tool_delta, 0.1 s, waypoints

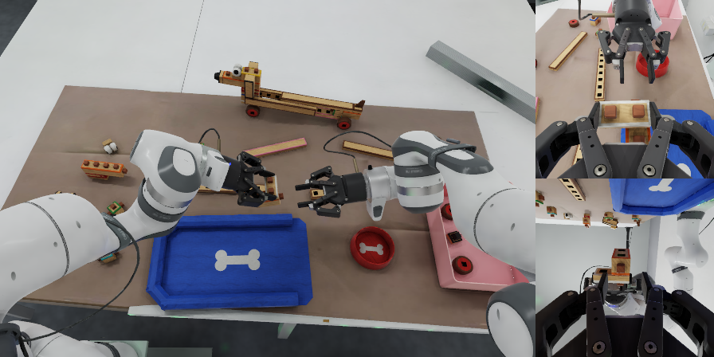R 100 779 411, -98 19 -8, 9 3 -100, 47. L 25 760 428, 82 57 5, 5 0 -100, 63. Camera 975, 2 86 51, 100 -2 0

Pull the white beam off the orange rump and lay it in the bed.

R509496521503499503501 L499499499500499500460
